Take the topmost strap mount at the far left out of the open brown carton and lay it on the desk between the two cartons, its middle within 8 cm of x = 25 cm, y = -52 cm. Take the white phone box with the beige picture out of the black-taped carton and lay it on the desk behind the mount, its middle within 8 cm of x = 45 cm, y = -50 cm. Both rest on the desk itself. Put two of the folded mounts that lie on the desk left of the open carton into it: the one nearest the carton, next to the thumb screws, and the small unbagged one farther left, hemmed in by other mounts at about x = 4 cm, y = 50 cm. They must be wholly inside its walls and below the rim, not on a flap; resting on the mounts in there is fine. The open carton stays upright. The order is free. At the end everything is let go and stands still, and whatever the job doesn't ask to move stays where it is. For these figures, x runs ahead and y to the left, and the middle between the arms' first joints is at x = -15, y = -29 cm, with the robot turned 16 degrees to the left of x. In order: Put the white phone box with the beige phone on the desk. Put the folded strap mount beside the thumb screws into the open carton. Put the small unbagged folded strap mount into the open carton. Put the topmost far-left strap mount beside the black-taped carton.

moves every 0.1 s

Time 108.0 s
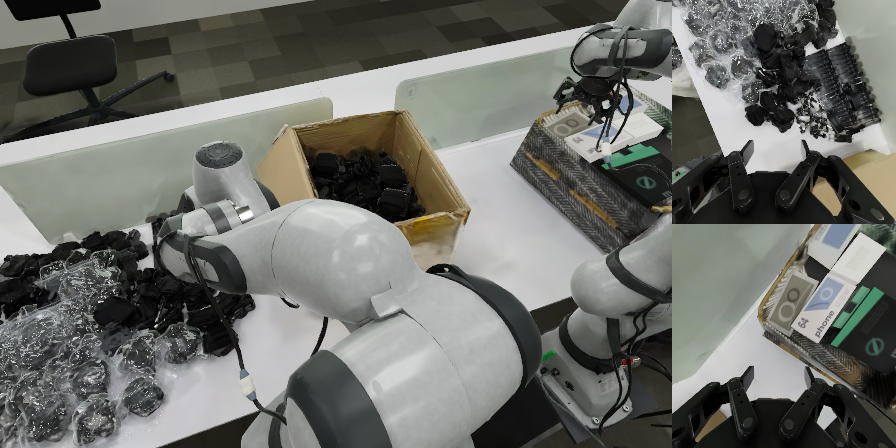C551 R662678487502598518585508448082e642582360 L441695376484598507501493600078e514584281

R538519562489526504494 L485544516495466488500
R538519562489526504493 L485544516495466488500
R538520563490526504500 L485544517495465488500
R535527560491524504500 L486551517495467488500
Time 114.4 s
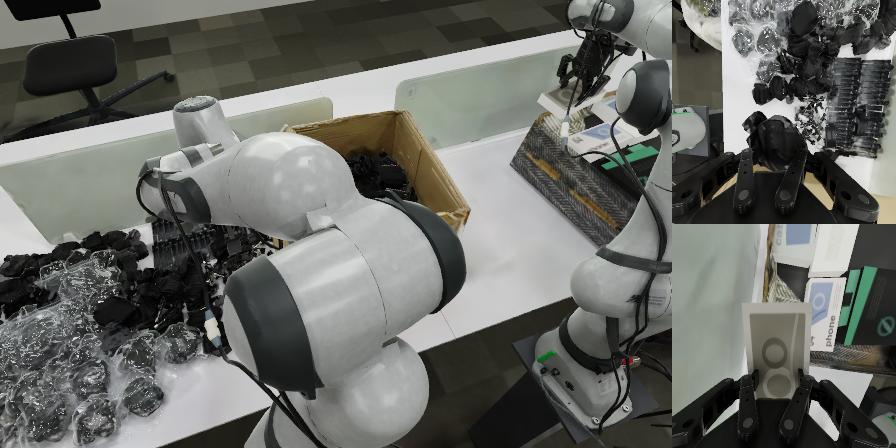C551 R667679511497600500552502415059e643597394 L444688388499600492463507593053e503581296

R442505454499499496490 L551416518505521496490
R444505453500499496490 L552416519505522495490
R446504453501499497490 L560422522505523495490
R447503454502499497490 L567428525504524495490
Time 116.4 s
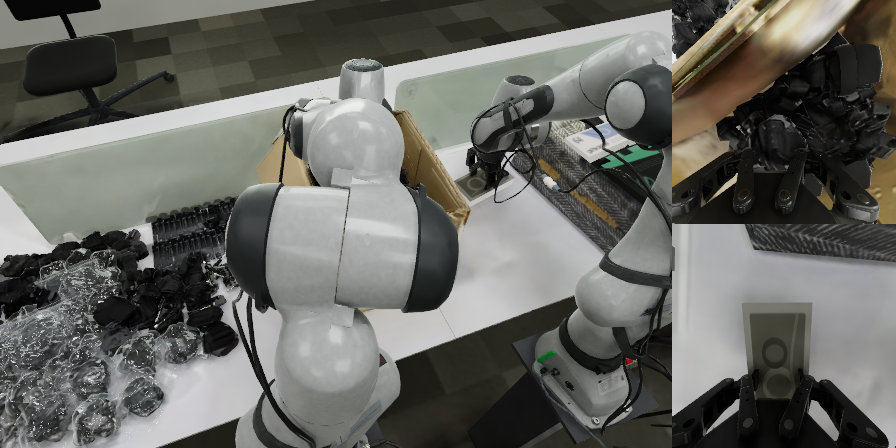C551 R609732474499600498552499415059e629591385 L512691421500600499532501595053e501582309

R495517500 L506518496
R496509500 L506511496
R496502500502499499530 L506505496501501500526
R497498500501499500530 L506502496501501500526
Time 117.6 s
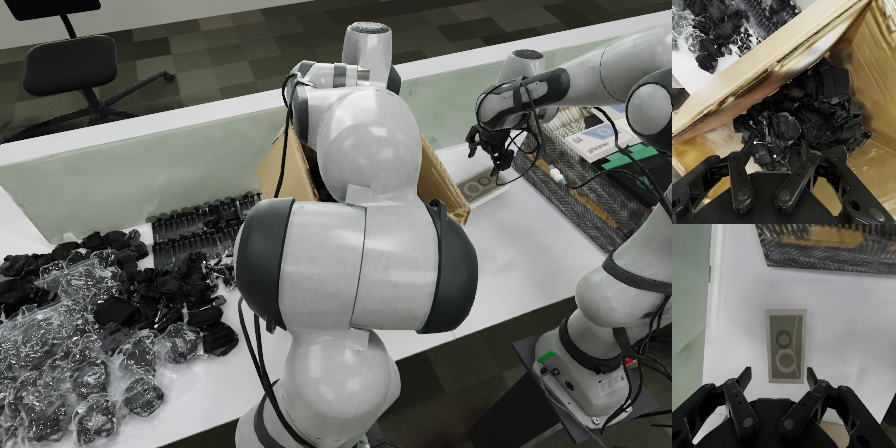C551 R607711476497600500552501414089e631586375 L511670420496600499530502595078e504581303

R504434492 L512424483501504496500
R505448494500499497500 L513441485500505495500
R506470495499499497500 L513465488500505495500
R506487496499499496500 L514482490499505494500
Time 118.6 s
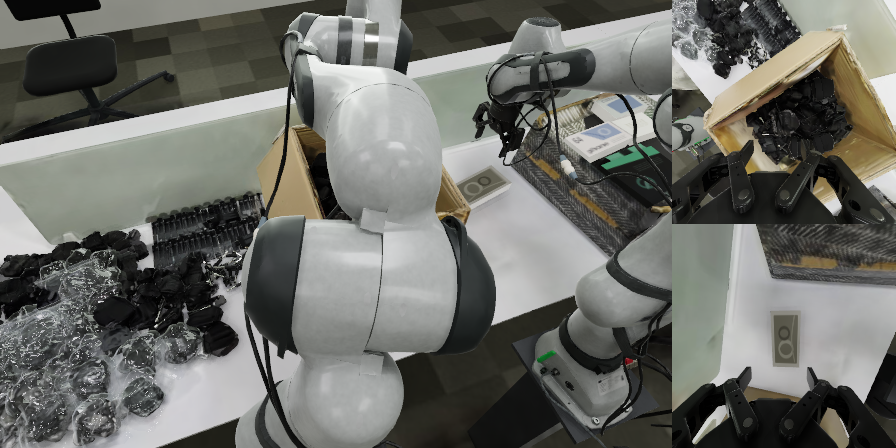C551 R607695475497600501552502414089e634583365 L511653418495600500530501595078e506581298

R505500497499499497500 L514494491499505494500
R505500497499499497500 L511494492500504495500
R504500498499499497500 L509495493500503496500
R503500499 L509495494500503496500
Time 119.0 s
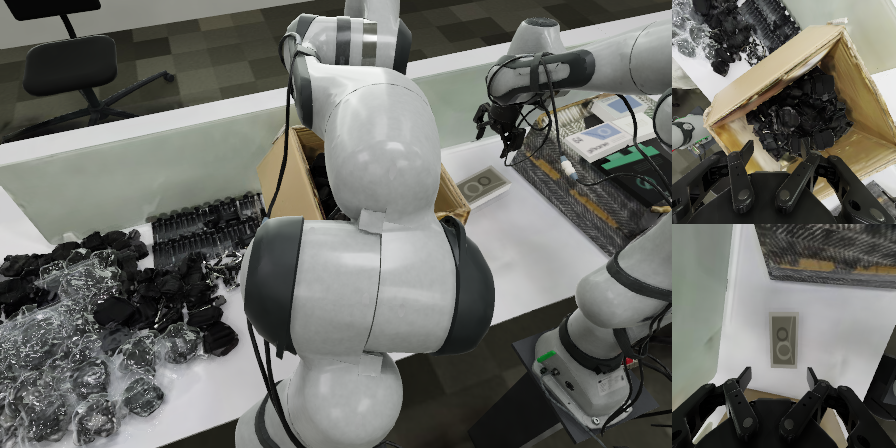C551 R608695474499600500552501415089e633583365 L512653418497600500531501595078e506581298

L509495493500503497500
L509495493500503497500
L509495493500503497500
L509495494500503497500
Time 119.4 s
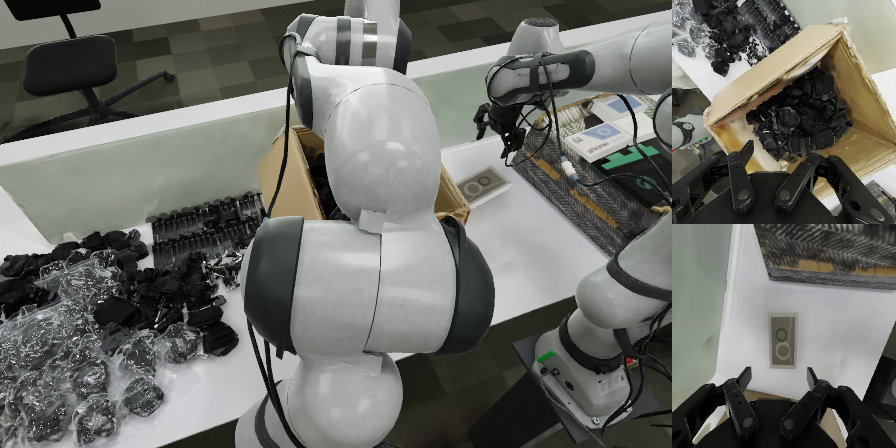C551 R608695474500600500553500415089e633583365 L512653417497600500531501595078e506581298

L508495494500503497500
L507495494500503497500
L505495494500503498500
L505495495500502498500
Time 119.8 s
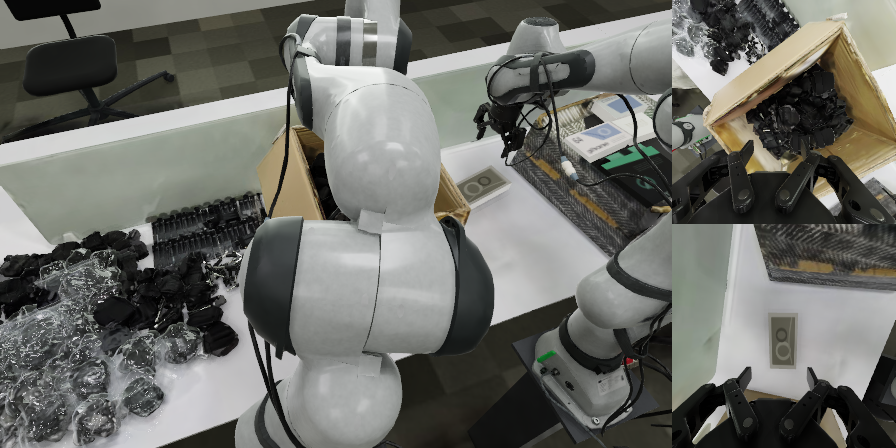C551 R608695474500600500553500415089e633583365 L513653417498600500532501595078e506581298

L505495495
L505495495
L505495495
L505495495
L504495496
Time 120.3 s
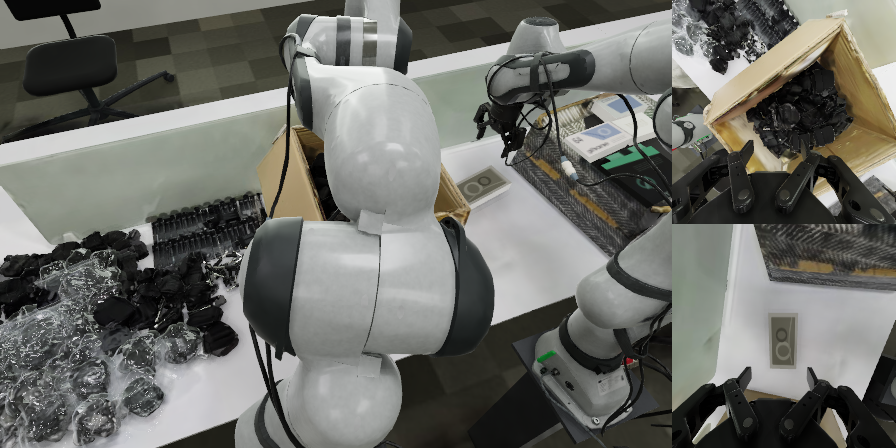C551 R608695474500600500553500415089e633583365 L513652417499600499532501595078e506581297

L502496496
L501498498
hold
hold
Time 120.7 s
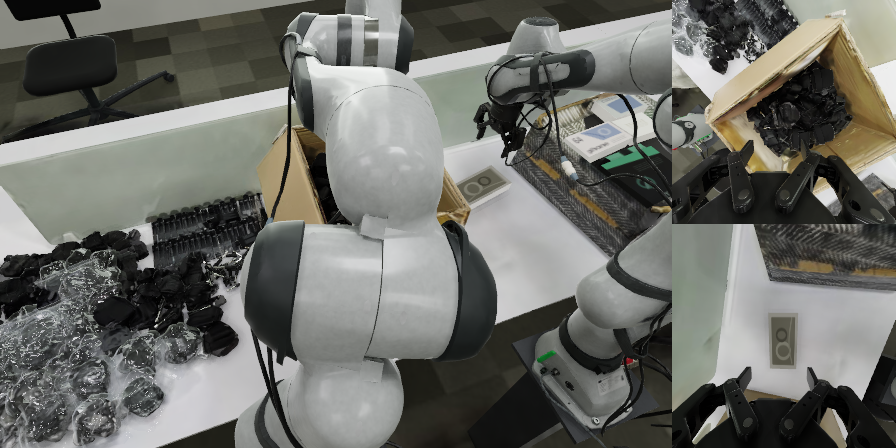C551 R608695474500600500553500415089e633583365 L514651416499600500533500594078e506581296

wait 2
R500491500 L491501495500502500500
R500481500 L482501492500503500500
R498459500 L458501482500506500500
R496441499500499501500 L439502473501509500500
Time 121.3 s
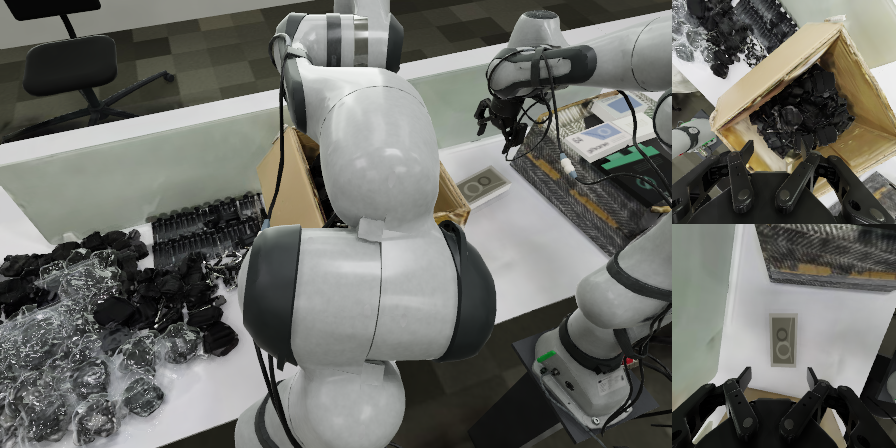C551 R608692475500600499553499415089e633583365 L510650415500600499536501593078e506581296

R487429496501496501500 L425503465501510500494
R478424492503493502500 L420504460501511500494
R464431489504489502500 L420506458501511501491
R454439486504486503500 L421509459501511502500
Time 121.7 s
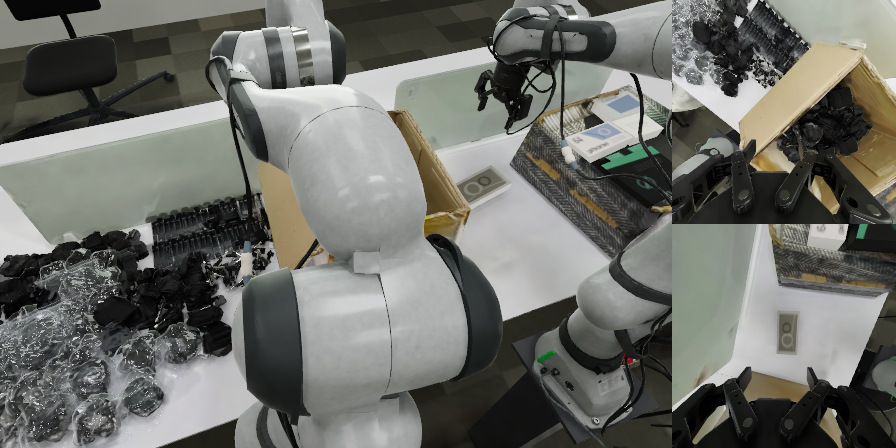C551 R601669474499600501557501418089e634582360 L484650405502600500549499587070e506581288

R445451485503482503500 L421516461500512502495
R439459485503480504500 L420522462500512504500
R435467485503478504500 L419530465500513505500
R432472485503478505500 L419537467500513505500
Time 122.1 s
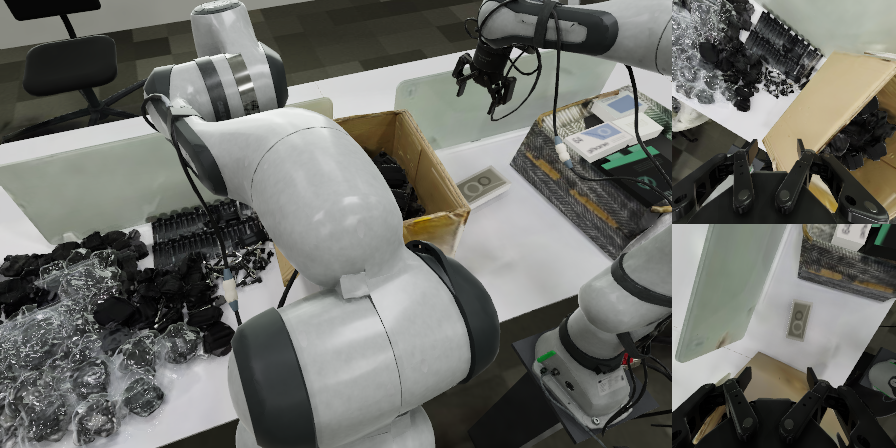C551 R583657471498600505570505429089e633581357 L461655394504600500560497580067e505582284

R429477484503478505500 L422544468500513505500
R427482484502478506500 L424548468500513505500
R425488484501478506500 L425551470499513505495
R424493485501478506500 L425553471498513505495
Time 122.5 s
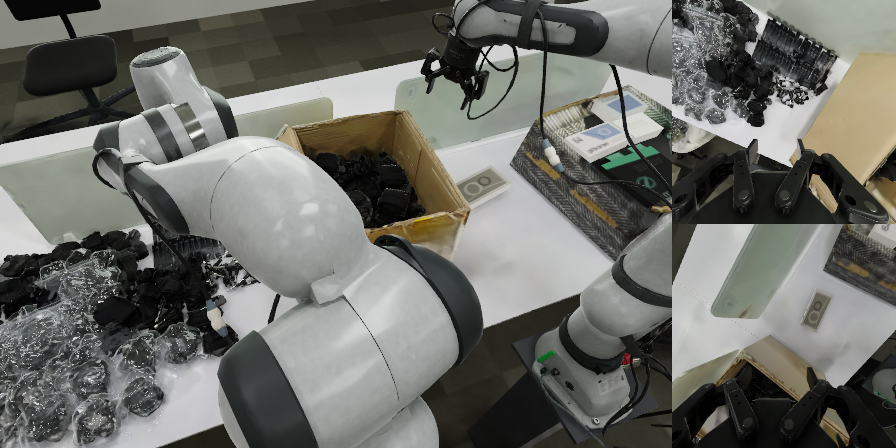C551 R563651465494600508582509443089e630582358 L440667384504600502570496571064e503581284

R423497486501478506500 L425554473498513505494
R422498486502478506500 L424555474497513504500
R420498488502478507500 L423556474497513504500
R419497488503478507500 L423556474497514504500
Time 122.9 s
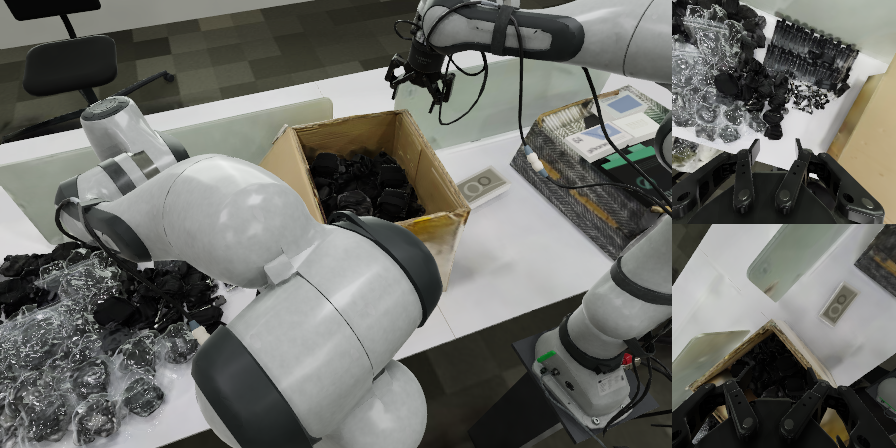C551 R542651460491599508591512460089e625583361 L419681375503600503578496562061e496580289

R419497489503478507500 L423556474497514504500
R419496489503479507500 L423556473496514504500
R420501491503479507500 L423555473496514504495
R421506492503479506500 L421553473496514504495
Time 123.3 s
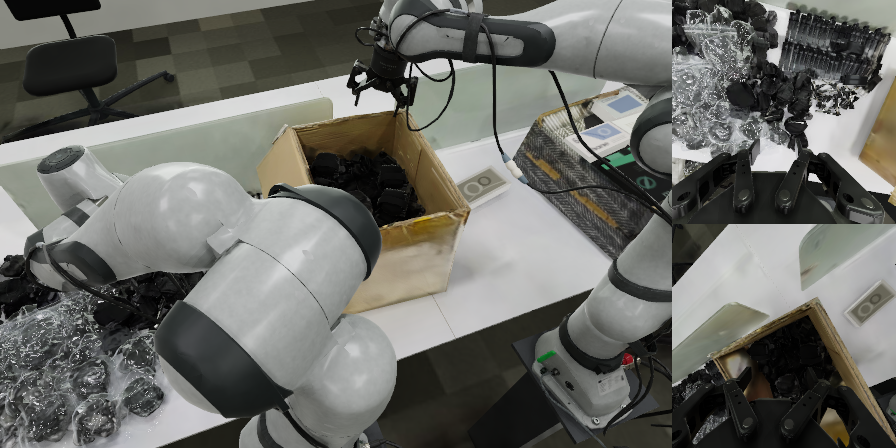C551 R522650455486599509596516476089e619585366 L402694367502600504585496552060e487581296

R429523497503482505500 L419553475496514503494
R437538502503485504500 L419553476496514502500
R452554507502489504500 L425560480497513501500
R464563510502492503500 L430567483498512501500
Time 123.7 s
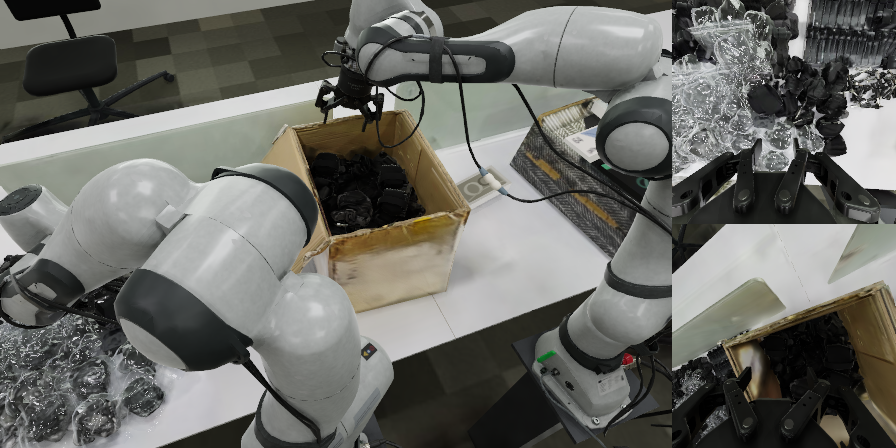C551 R503662453482598508598518489089e610591373 L379709357501600502592499539054e472585308

R475559511502494503500 L448567491498509501500
R483553509502495503500 L464565497498506501500
R489539505502496503500 L479552503498503501500
R492527502502496502500 L488540507
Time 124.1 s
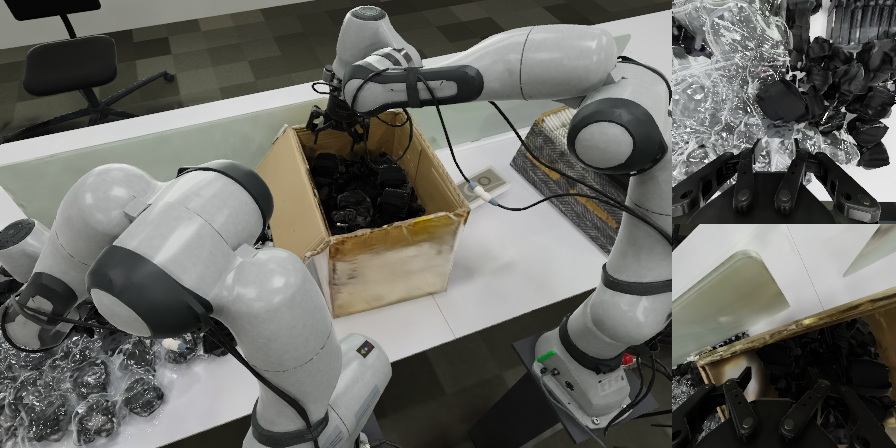C551 R498680456482598507598519490089e605595379 L369726353500600500594500534054e460591318

R495515500502496502500 L492527508
R496507500502496503500 L494518507
R497502500502497503500 L494512506
R498500500502497503500 L494510506
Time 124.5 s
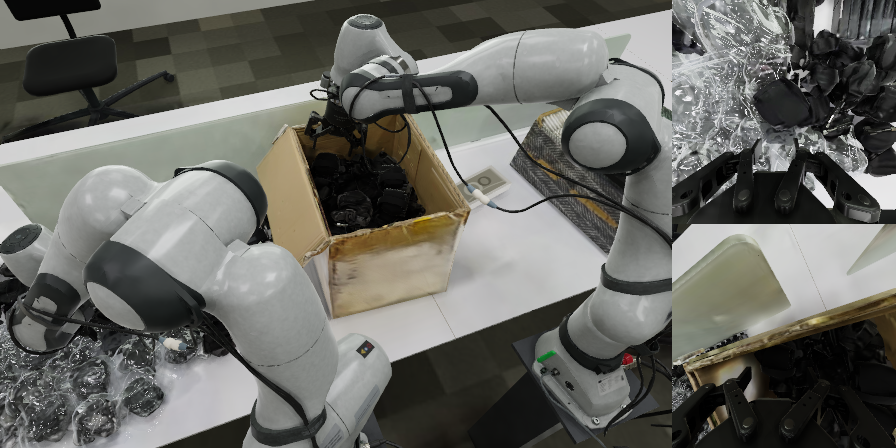C551 R497683456482598507598519491089e604596380 L369730354500600499594500534054e458593320

R499500500502497503500 L495509506
R499500500502497502500 L495509506
R499500499502497502500 L495509505
R499500499502497502500 L495510505
R499500499502497502500 L495510505
R499500500502497502500 L495510505
R500500500502497502500 L495510505
R500500499501497502500 L495510505
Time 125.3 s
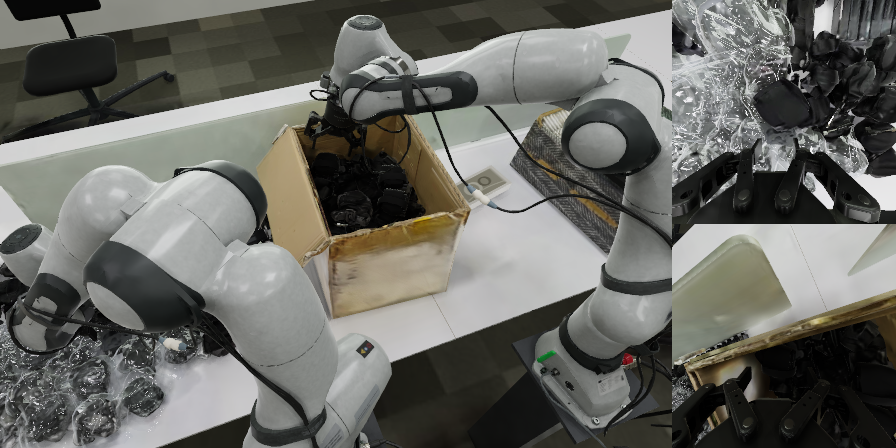C551 R496683456482598508598519491089e604596380 L368730354500600500594500534054e458593320

R500500499501497502500 L496509505
R500499499501498502500 L496507503
R500499499501498502500 L497504502
R500499499501498502500 L498501501
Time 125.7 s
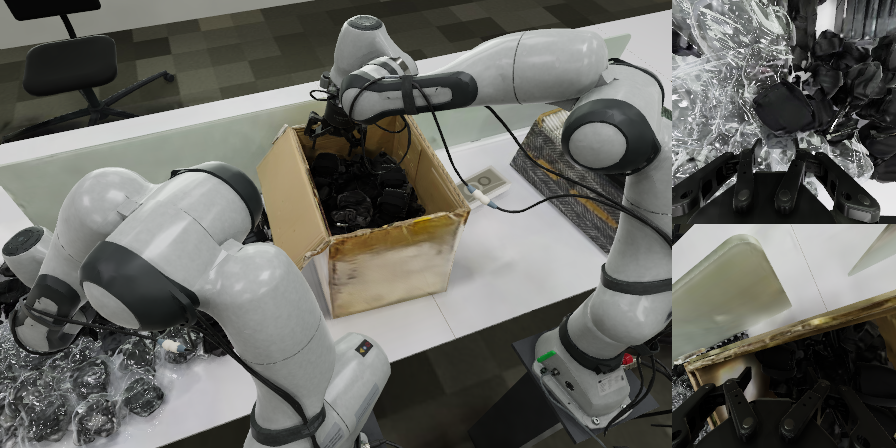C551 R496683456482598508598519492089e604596380 L367732355500600500594500533054e456595321

R500500499501498502500
R500500499501498502500
R500499499501498502500
R500499499501498502500
R500499499501498502500
R499506499501498502500 L501504500
R498513500501498502500 L501509500
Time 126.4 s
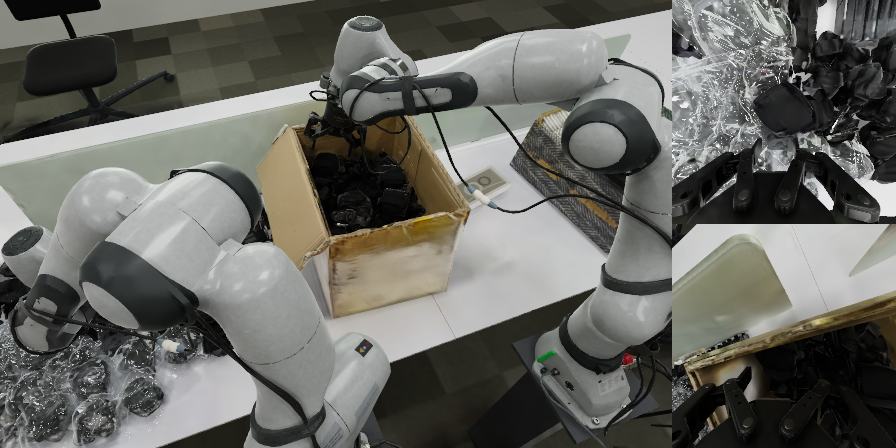C551 R496683456481598508598519492089e604596380 L367732355500600500594500533054e456595321

R497519500 L500514500
R496522500 L500518500
R494524501 L501520500500501500500
R494524502 L500520500
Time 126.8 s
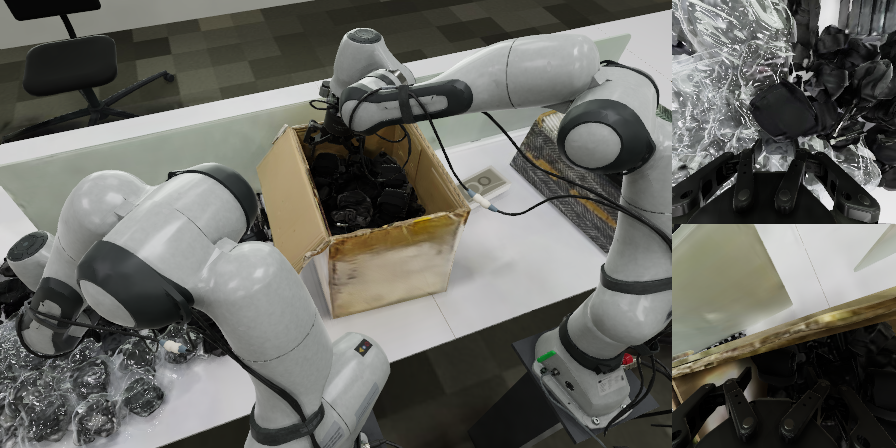C551 R495690456481598508598520492089e603598381 L367737355500600500595500533054e454596322

R494522502 L500519499
R494519502 L500518499
R496514502 L500515499
R497509502 L500513500
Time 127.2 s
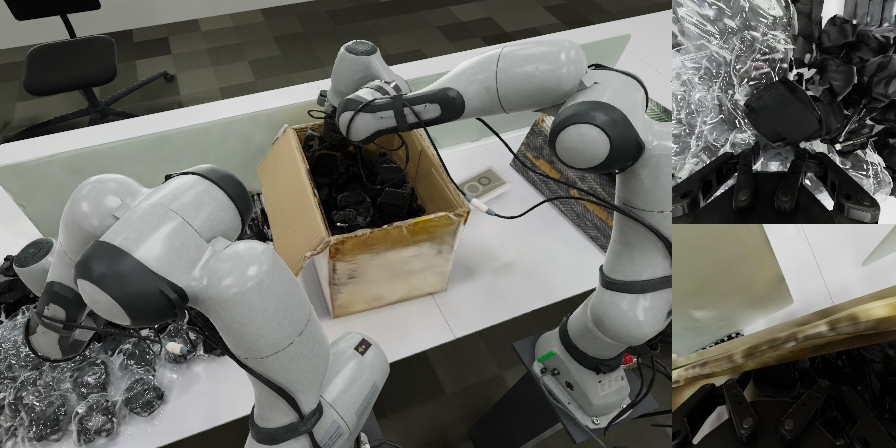C551 R494695456481598508598520493089e601600383 L367740355499600501595500532054e452598323

R498504502501500501460 L500510499499501499460
R499501502501500501460 L500510499499501499460
R499499501501500501460 L501509499499501499460
R500499501501500501460 L503510499499500499460
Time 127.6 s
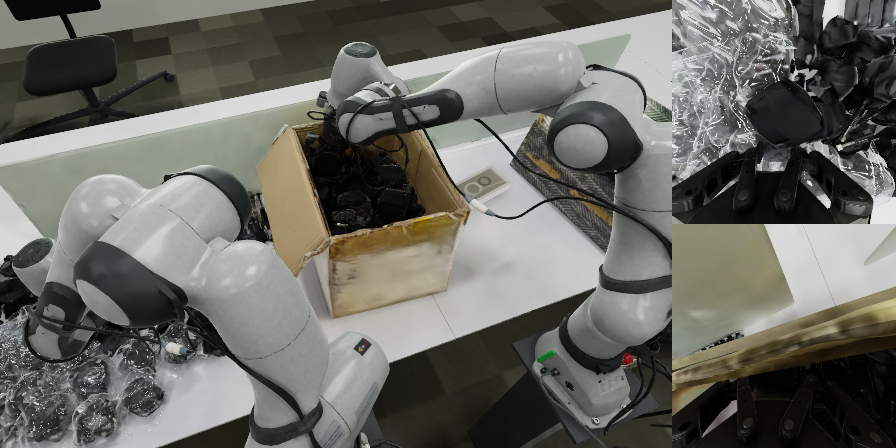C551 R494696457480598508598520493067e601600383 L367740356499600501595501532043e452598323

R500498501501500501460 L503508499499500499460
R500498501501500501460 L503507499499500499460
R502489499501500501460 L503502497
R505480498 L504498496
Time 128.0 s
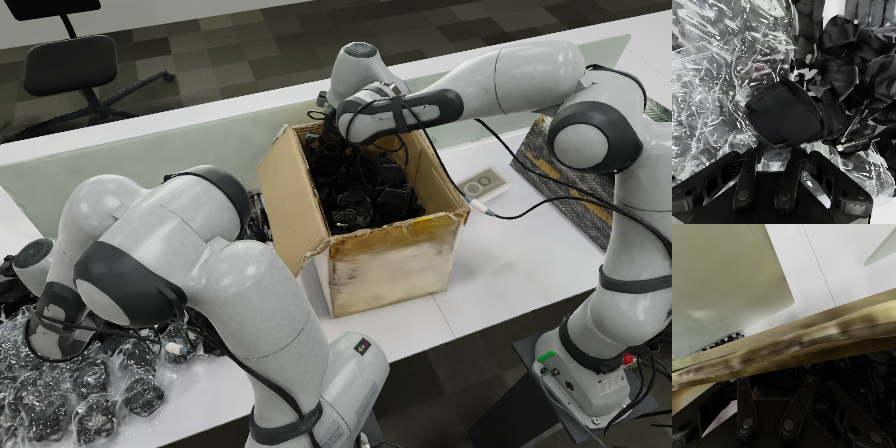C551 R493696457480598508598521493067e601599383 L367741356499600501595501532043e452598323

R510457493 L505482493
R516436489 L507466489
R522421484 L508441488
R525414481 L509418486
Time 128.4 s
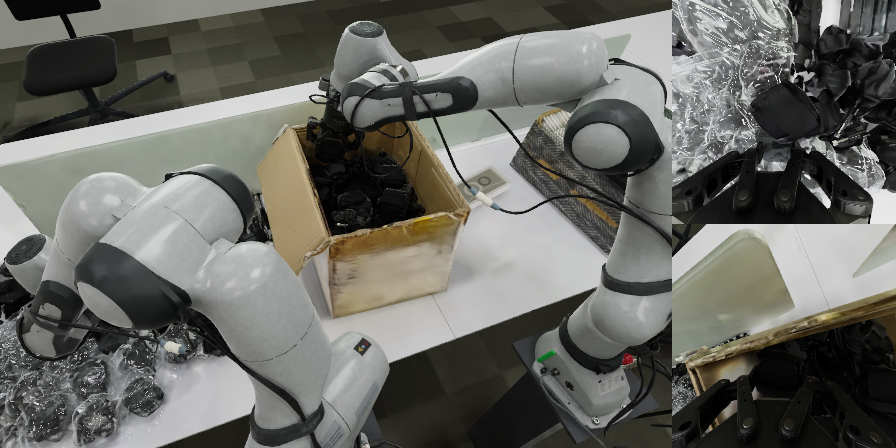C551 R496680455480597511598521494067e605595378 L366734355500600502595500532043e455596321

R527414480 L519405492
R528418480497500500490 L530401498
R540431481496500500490 L549414513
R550443481495499500490 L563429525497499501490
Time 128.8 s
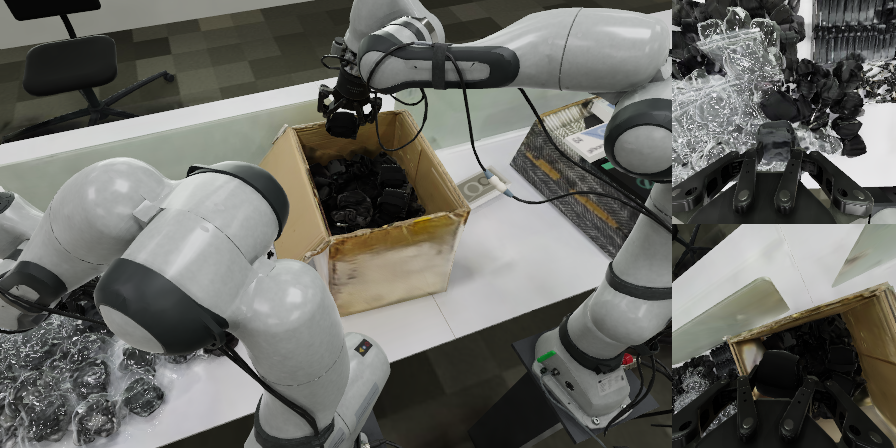C551 R504657451481597511598520492067e613588369 L371707358500600503595499530043e468587311

R564463482495499500490 L575445534
R576481482495499500490 L581455538497499501490
R583495479496499499490 L581458537
R587502476496499499490 L578458535498499501490
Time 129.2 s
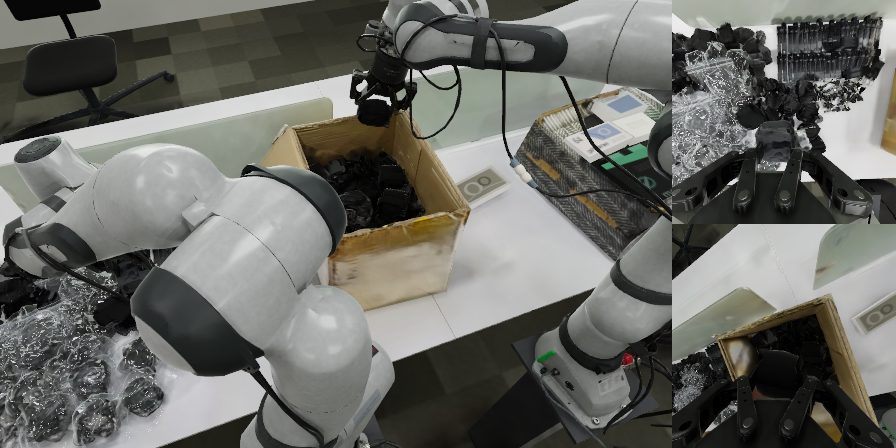C551 R524650450482598509598519492067e623583360 L392692375501600504596498529043e480582304

R587503474496499499490 L576456533498499502490
R587502472496499500490 L574455531497498502490
R586501472496498501490 L573455531497498502490
R584501473496498501490 L572455532497498503490
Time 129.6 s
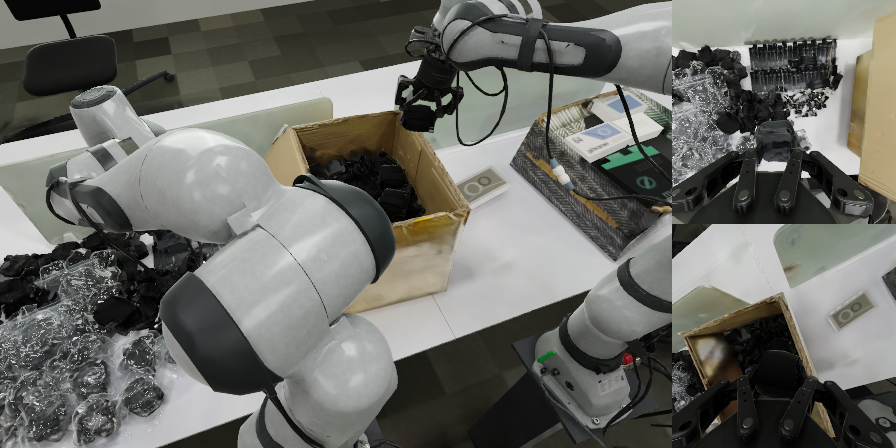C551 R549651446485599507598516491067e634580347 L414679389502600504596497527043e489580299

R583503473497499501490 L569455534498498503490
R580505473497499501490 L567454536498498503490
R577514473497499501490 L566453538498497502490
R574522474497499501490 L566453539498497501490
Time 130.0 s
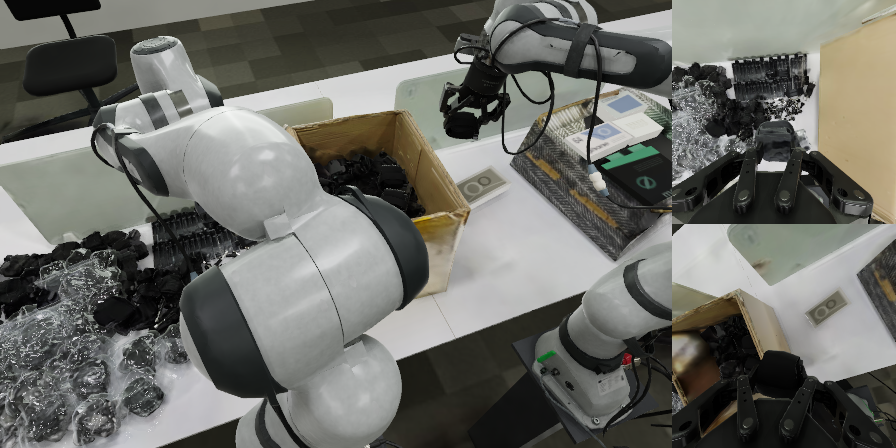C551 R573653442486599504599514491067e643581335 L435667403500600504597499526043e494580297

R568535475497499501490 L567456541499497501490
R563545477497498501490 L568459543499497500490
R553555481 L570467545499496500490
R546561485500499500490 L571473547498496500490
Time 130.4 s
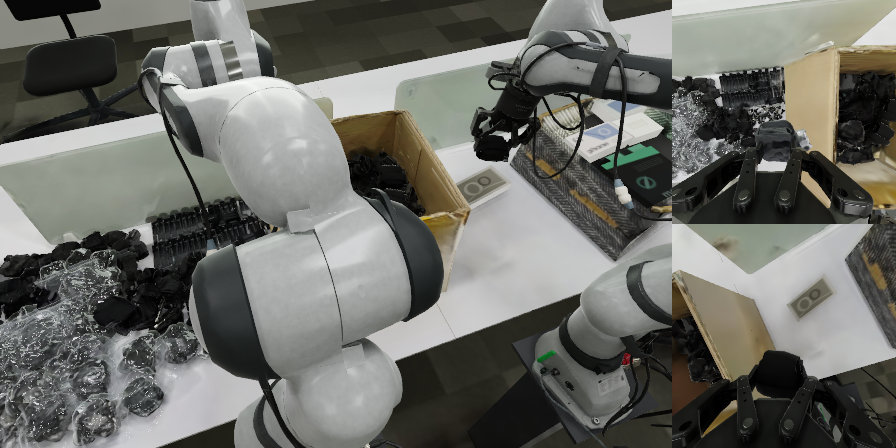C551 R591667437486599499599514490067e648583328 L457654416499600506597500525043e496580299

R541566486 L572482549498496500490
R539567487501499499490 L573489551498497500490
R538566488 L574494552498497500490
R539565489501499499490 L573496552497497500490
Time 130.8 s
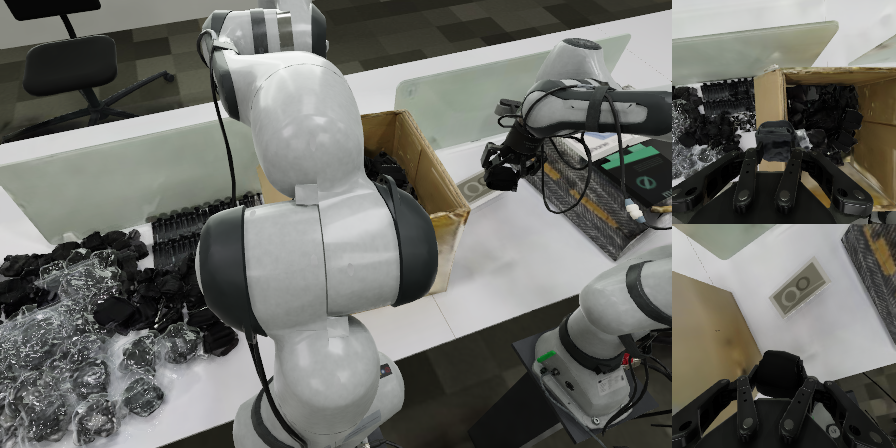C551 R602689433487599498599512490067e649583327 L482650431500600507597498524043e495581307

R538566490 L568509549497496501490
R538567492500499499490 L561522547497496502490
R534571494 L538547536497496503490
R531574496499499499490 L519566527498496504490
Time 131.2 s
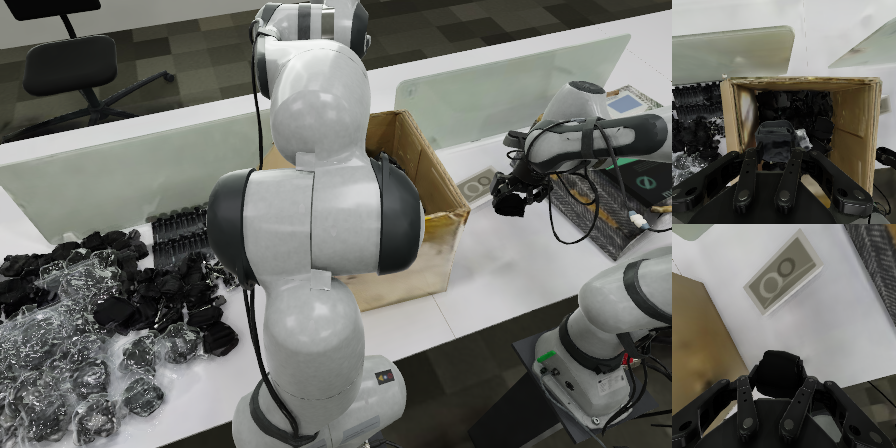C551 R612709430488599499599512490067e647582332 L502658443503600506597496523043e494584319

R525577498 L502580518499496505490
R519579500 L493586510499496505490
R511571501 L492576502500496505490
R505564502 L492563498500497506490
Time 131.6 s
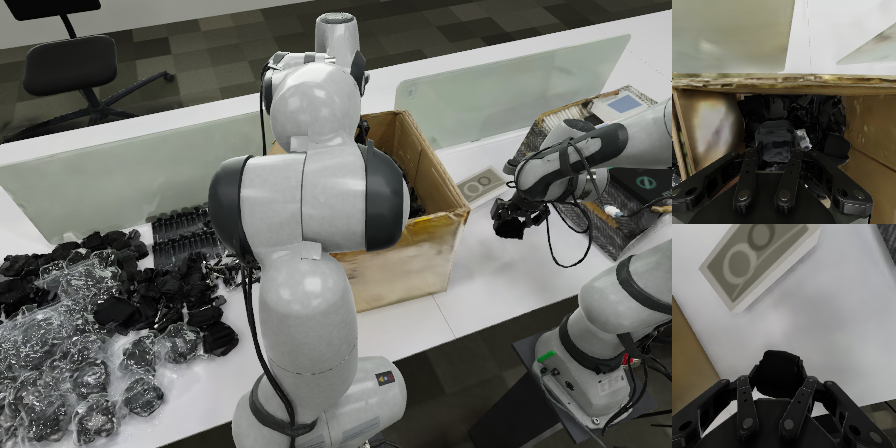C551 R618730429488599499599512491066e642581349 L503682448504600505597495524043e492587328

R502549503 L492543496500497506490
R500537504 L492529496501497506490
R499522507 L492517496501497506490
R498512509 L492512496501497507490
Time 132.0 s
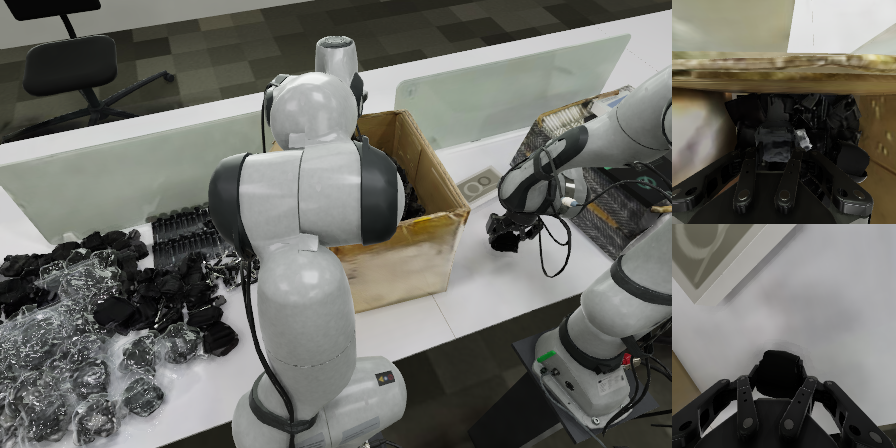C551 R619742427490599497599510491066e635582363 L503691448504600505597495524043e491589331

R498504509500500500523 L492508496500497507521
R498500507501500501523 L492507496500497506521
R498496506501500501523 L493503495500497506521
R499492505501500501519 L493500495500497506514
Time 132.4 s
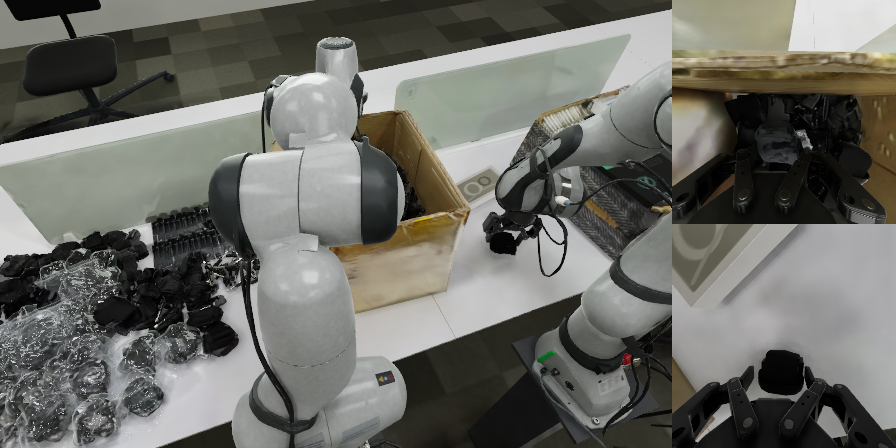C551 R618743429490599497599510491086e634583364 L503691448504600505597495524063e491589331

R499467504500500501507 L493474492500497506500
R499442504 L493448489500497506500
R498418502500502502500 L494424486500497506500
R499403500501503503500 L495408482500497505500
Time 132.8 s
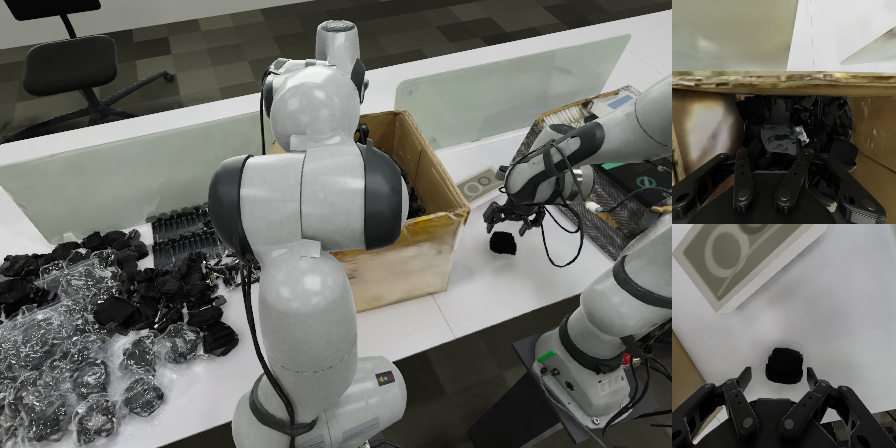C551 R618732430492600495599508494089e639581355 L502680448502600506597497525064e492587328

R501412497502503503500 L497419482500497504500
R501428495502503502500 L499437483499497503500
R502456494502503501500 L499466487498498502500
R503478495 L499487491498498502500
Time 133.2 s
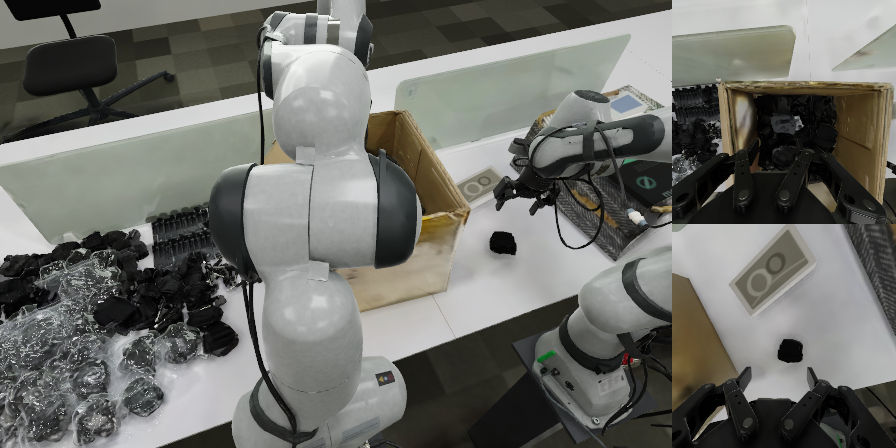C551 R617711431488599498599512493089e649582334 L502660445500600507597499525064e494585321

R504492495 L500499494498498501500
R504499495498502498500 L500502494498498501500
R504499495498502498500 L500502494498498501500
R504499495498502498500 L500502494498498501500
